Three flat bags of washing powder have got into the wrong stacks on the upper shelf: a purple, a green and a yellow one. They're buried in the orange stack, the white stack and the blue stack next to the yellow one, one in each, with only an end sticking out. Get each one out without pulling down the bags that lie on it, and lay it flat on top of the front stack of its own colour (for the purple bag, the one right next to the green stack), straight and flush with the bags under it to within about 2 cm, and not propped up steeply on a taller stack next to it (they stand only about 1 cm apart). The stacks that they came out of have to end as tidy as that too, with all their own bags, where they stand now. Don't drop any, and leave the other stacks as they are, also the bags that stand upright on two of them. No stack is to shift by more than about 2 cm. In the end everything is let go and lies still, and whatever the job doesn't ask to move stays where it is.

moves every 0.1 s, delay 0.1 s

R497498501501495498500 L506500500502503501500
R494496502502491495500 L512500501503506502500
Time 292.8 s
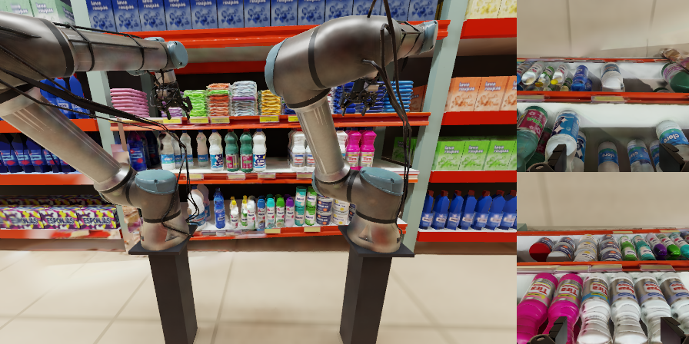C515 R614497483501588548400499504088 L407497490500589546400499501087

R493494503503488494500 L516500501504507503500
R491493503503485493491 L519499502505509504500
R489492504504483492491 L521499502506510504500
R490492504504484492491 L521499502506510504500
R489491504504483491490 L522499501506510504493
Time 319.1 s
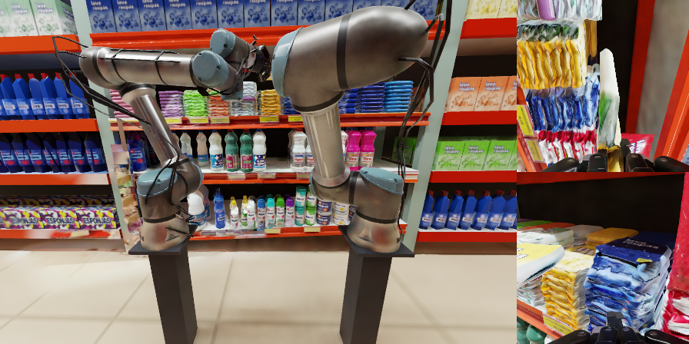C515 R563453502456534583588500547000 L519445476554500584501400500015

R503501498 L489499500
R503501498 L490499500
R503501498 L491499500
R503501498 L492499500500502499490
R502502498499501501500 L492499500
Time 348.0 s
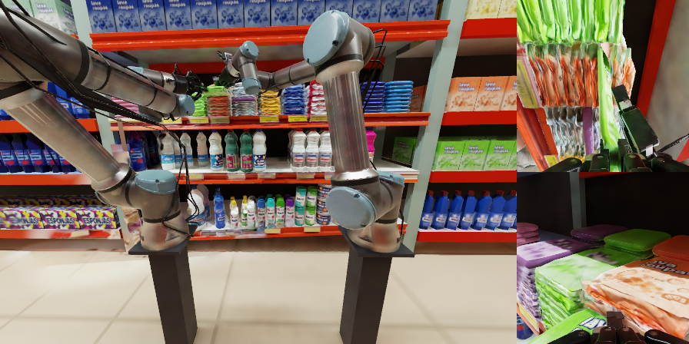C515 R447457526440535572577500564000 L442460495563500578500400500011

L501501475
L501501475
L501501475
L500501475
L500501476
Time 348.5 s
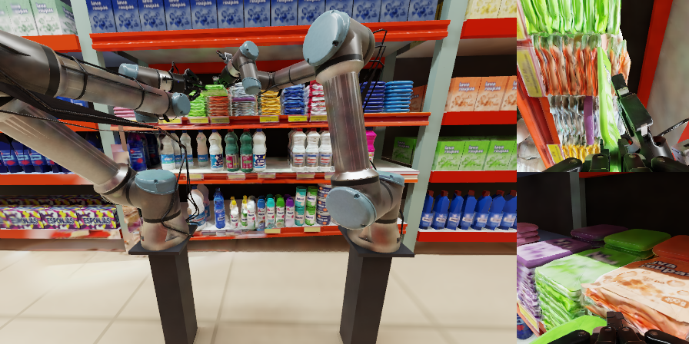C515 R447457526440535572577500564000 L442460487563500578500400500011

R502495497 L500499481
R504491493 L500497486
R506486490 L500495490
R508484487 L499494493
R508482486 L499493495
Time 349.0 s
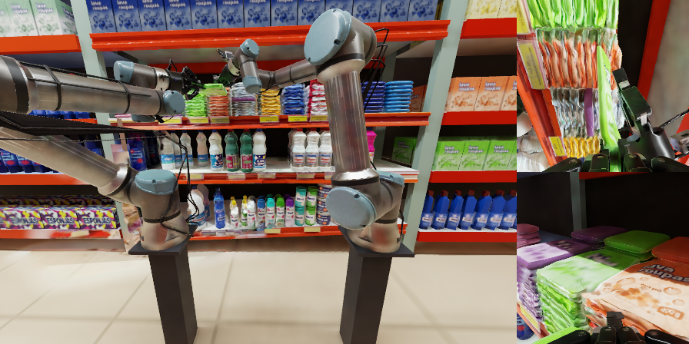C515 R448455525440535572577500564000 L442460482563500577500400500011

R507485488 L499493496
R507487486 L495491497
R507489484 L490490498
R507489481 L485489499
R507490479 L482488500
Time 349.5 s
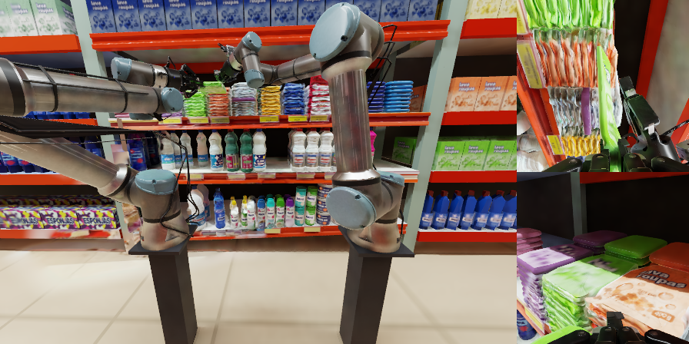C515 R450450522440534572577500564000 L441458481563500577500400500011

R507490478 L481487501
R506491481 L483489501
R506491481 L483489501
R506491481 L482489501
R507491480 L481488501
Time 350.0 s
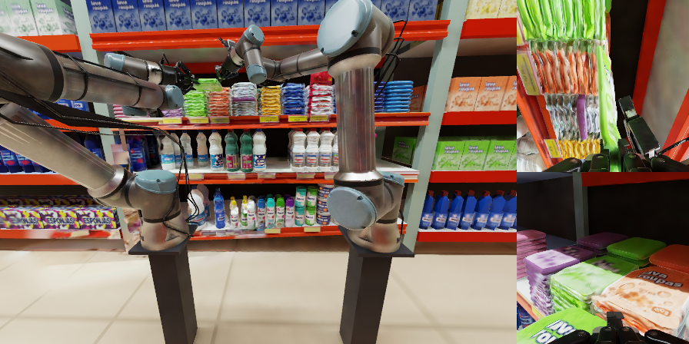C515 R452447516440534572577500564000 L436455481563500577500400500011

R507491479 L480487501
R507491478 L480487501
R506492481 L482489500
R504494486 L482489500
R503496491 L481488500
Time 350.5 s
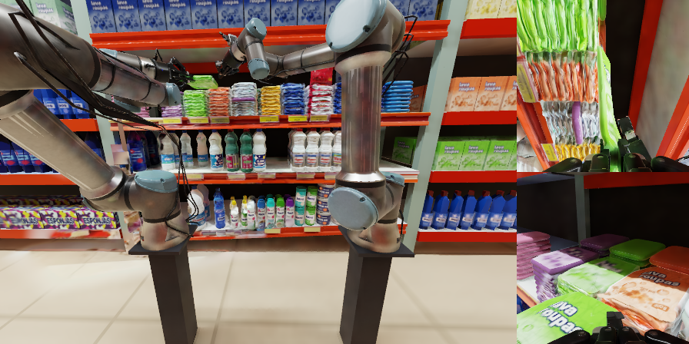C515 R455444510440534572577500564000 L430451481563500577500400500011

R501498495 L480487501
R500500497 L479487501
R500501498 L479487501
R505504496 L481488502
R510506495 L483490503
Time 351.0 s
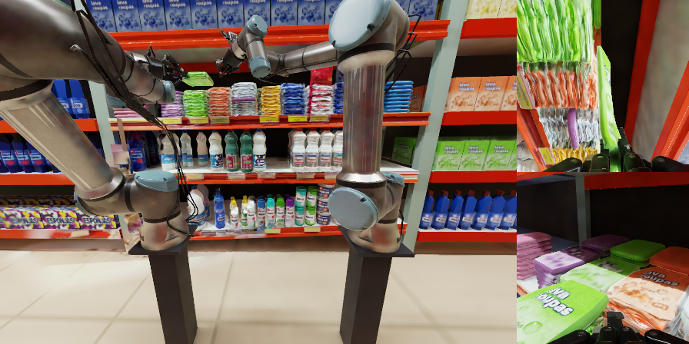C515 R455443508440534572577500564000 L425448482563500577500400500011

R514508493 L485492505
R518509493500501500500 L486493506
R520510493 L486494506
R520510493 L486494506
R518509494 L488495506
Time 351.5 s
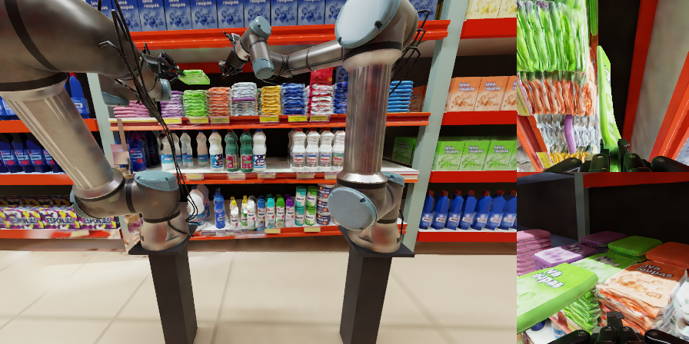C515 R459446506440535572577500564000 L420446483563500577500400500011

R519509495 L489496507500501500490
R519509495501501500500 L490497509
R520510495 L491498511
R521511495 L491499513
R522511496500502500500 L491499513
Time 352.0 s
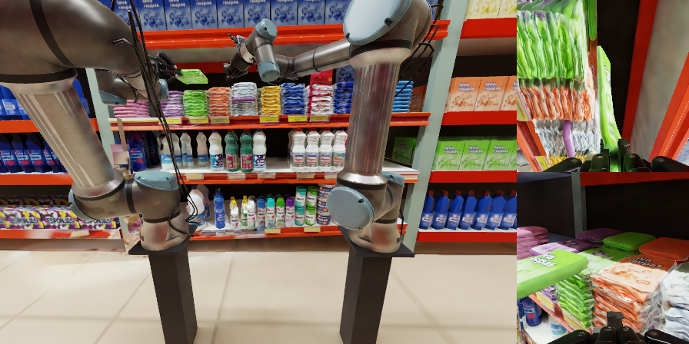C515 R465449504441535573578500563000 L417445485564500577500400500011

R522511496 L491499514500501500490
R519510496 L492499512
R519510497 L492499512
R520510497 L492499512
R521510497 L492500513
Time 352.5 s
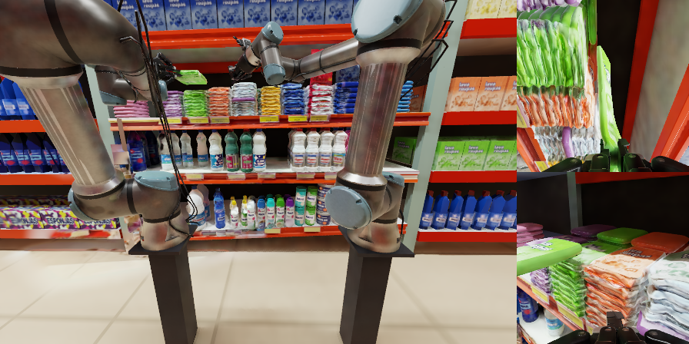C515 R471452503442535574579500562000 L414444489564500576500400500011

R522510498 L491500514500501500490
R522511498500501500500 L491500514
R522511498 L491500514
R519510498 L492500512
R519510498 L492500512
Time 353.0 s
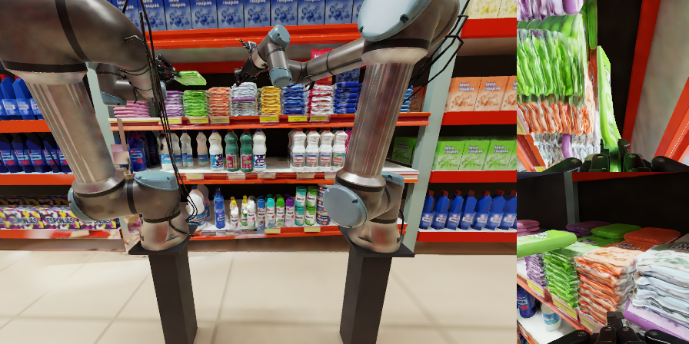C515 R477455502443535574579500561000 L412445493565500576500400501011

R520510498501501500500 L492500512500501500490
R521510498 L492500513
R521511498500502500500 L492500514
R521511498 L492500514501501500490
R520510498 L492500513
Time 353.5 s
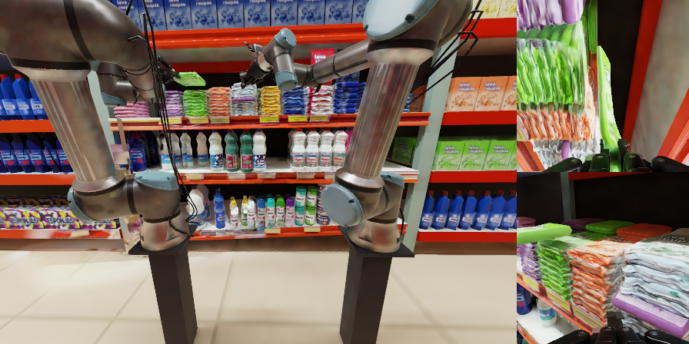C515 R483458501443535575580500560000 L410445497566500575500400501011

R519510499 L493500512
R515507499 L494499509
R514507500 L495499508500501500490
R513506500 L495499508
R512506500 L495500508
